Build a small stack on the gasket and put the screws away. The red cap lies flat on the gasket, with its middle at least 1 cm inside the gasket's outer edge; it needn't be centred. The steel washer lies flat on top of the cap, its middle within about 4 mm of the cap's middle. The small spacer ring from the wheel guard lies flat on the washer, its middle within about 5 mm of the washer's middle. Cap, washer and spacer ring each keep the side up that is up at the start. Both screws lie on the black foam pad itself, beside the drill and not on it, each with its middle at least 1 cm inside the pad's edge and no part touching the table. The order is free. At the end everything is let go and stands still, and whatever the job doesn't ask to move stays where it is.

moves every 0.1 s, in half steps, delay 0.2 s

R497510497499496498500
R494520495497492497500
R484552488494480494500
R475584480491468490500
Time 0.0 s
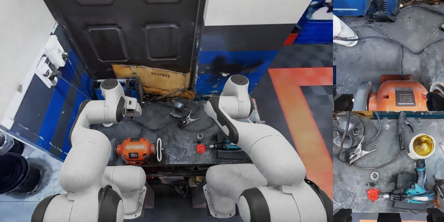C560 R570717376499600500600501502079e572631261 L438718372498600499600502501078e442632257

R466624473485454486500
R460652466482444482500
R458666465478438482500
R455672464474436483500
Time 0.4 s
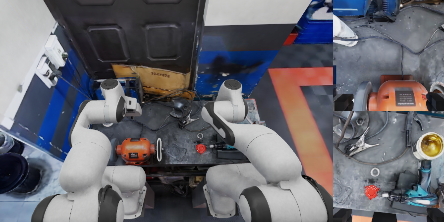C560 R565729372504600497598497520079e572629266 L438718372498600499600502501078e442632257

R457672461473436485500
R457670461473436485500
R459670456474436489500
R460670452472436492500
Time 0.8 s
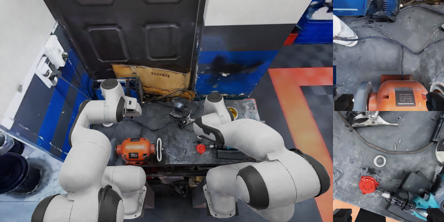C560 R559751366514598490587493550079e571626283 L438718372498600499600502501078e442632257

R463658449475442493500
R466648450476448497500
R471624454480458498500
R476604461485468500500
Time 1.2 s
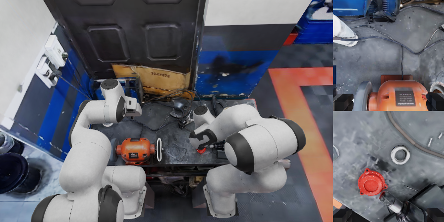C560 R554772359523596486567495574079e566626307 L438718372498600499600502501078e442632257

R482576476489478499500
R487556485494486500500
R494536495496492499500
R496524501
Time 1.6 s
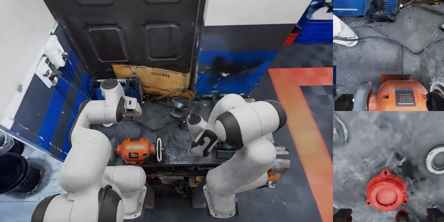C560 R551784354525595483555500584079e563630323 L438718372498600499600502501078e442632257

R499516502
R499514502
R500514500
R500514500
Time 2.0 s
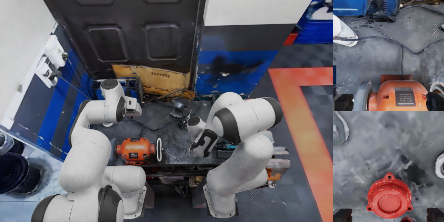C560 R550785354526595483554500584079e563632326 L438718372498600499600502501078e442632257

R499514498
R498512499
R498508501
hold
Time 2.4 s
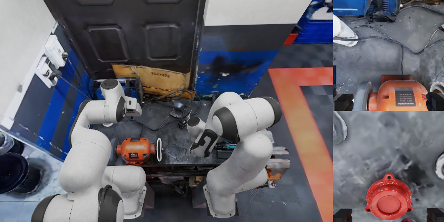C560 R551786353526595483553500585079e562632327 L438718372498600499600502501078e442632257

hold
hold
R502496499
R501496498
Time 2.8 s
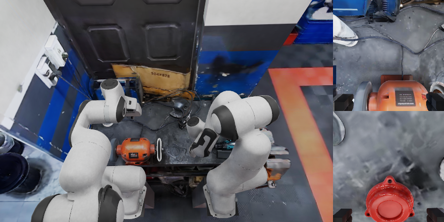C560 R550787354526595483554501584079e562633329 L438718372498600499600502501078e442632257

R501496498
R501496498
R501496498
R501496498
R501496498
R501502498
R503508497
R503516497
R503524497
R502532493
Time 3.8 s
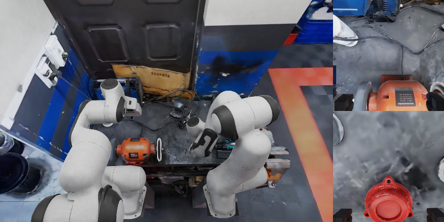C560 R551787354526595484553499585079e562633329 L438718372498600499600502501078e442632257

R500536494
R499534496
R496530501
R495524506498500501495
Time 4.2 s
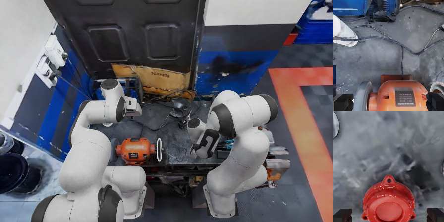C560 R551790353526595484553500585079e562635332 L438718372498600499600502501078e442632257

R496518507498500501495
R496514507
R496512507
R496512507
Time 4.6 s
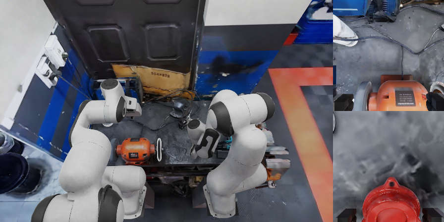C560 R551791353526595484554500584072e561636334 L438718372498600499600502501078e442632257

R497512505
R499510502
R498506501
hold
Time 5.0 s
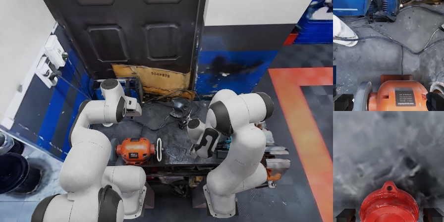C560 R551793353526595483553500584072e561637335 L438718372498600499600502501078e442632257

hold
hold
R500496500
R500496500502500499495
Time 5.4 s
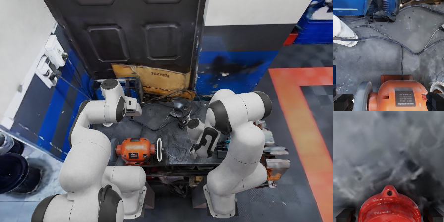C560 R551793354526595483553501585072e560638337 L438718372498600499600502501078e442632257

R500496500502500499495
R502496499502500499493
R502496499502500499493
R502496499502500499495
R502496499500500500495
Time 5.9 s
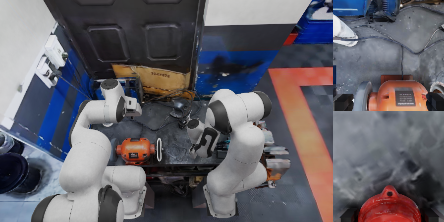C560 R551793354526595483553501584065e560638337 L438718372498600499600502501078e442632257

R491488497500500500506
R480478496
R458454492501498502500
R443432490501496502500
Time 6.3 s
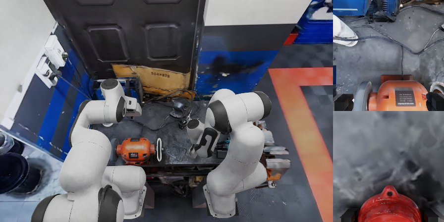C560 R550793354526595483553500585064e559637335 L438718372498600499600502501078e442632257

R418420485500490500500
R404412481499486498500
R392446477499484496500
R384482475499482496500
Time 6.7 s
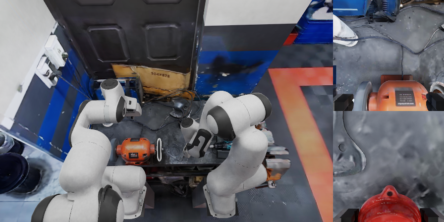C560 R537786353524596485552501586064e557634329 L438718372498600499600502501078e442632257

R400524481496484495500
R414552485494488495500
R441562491491492497500
R463562495490496495500
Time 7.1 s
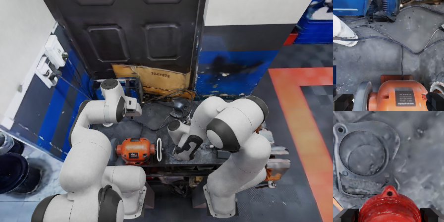C560 R521783350526596491543497590064e553633324 L438718372498600499600502501078e442632257

R484548501491500497500
R493532504493500498500
R497518505
R497510503
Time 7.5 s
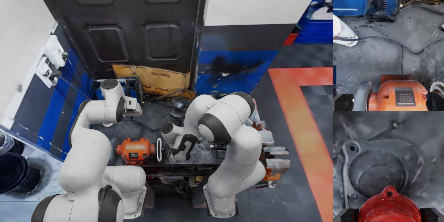C560 R517790349528595488542500591064e548637331 L438718372498600499600502501078e442632257

R497506503
R496506501
R496506501
R498506501
R500506500
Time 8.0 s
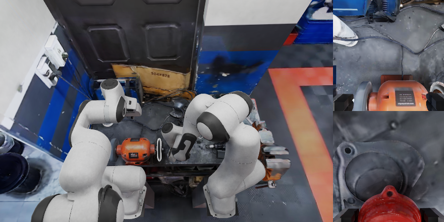C560 R517790350527595488542500591064e548638332 L438718372498600499600502501078e442632257

R500504500
hold
hold
hold
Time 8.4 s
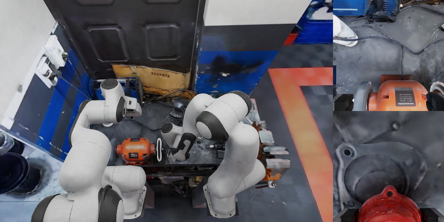C560 R516791350528595487542501591064e547639333 L438718372498600499600502501078e442632257

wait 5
R496496501
R490494503
R487496504
R484498503
R488500502
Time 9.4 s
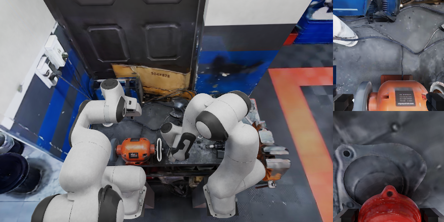C560 R516791350528595487541500591064e547639334 L438718372498600499600502501078e442632257

R493500498
R494502495
R496502495
R496502495
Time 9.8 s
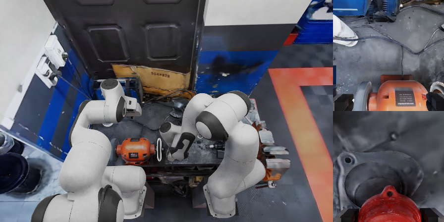C560 R514791351528595488540500592064e547639333 L438718372498600499600502501078e442632257

R496502495
R496502495
R497502497
hold
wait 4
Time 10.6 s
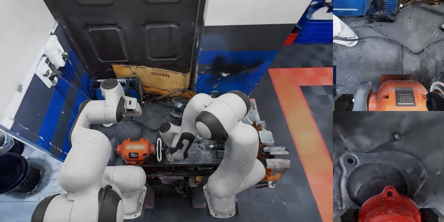C560 R514791350528595487541501591064e547639334 L438718372498600499600502501078e442632257

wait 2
R506504498
R510506497
R510508499
R512510498
R511508501
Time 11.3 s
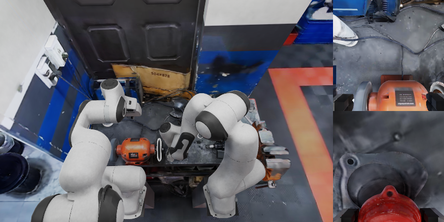C560 R514791350528595486541501591064e547639334 L438718372498600499600502501078e442632257

R509506503
R507504504502500501514
R506504505504500501513
R505502503502498501510
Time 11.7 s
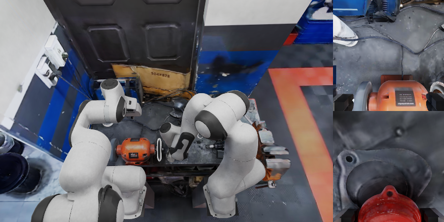C560 R515792350528595486542501591066e547640335 L438718372498600499600502501078e442632257

R502502501
hold
R501502496
R501502496
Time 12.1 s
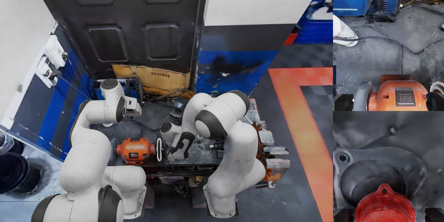C560 R516792351528595486541501591076e547640335 L438718372498600499600502501078e442632257

R501500496
R501486496500504500500
R501472498501506502500
R514448506502514506500
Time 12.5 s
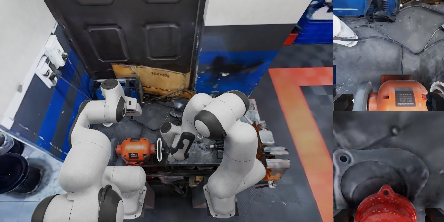C560 R515793350528595487541501591076e547640335 L438718372498600499600502501078e442632257

R529424514503522510500
R570420543505534511495
R611424568510540512495
R642448588512544511494
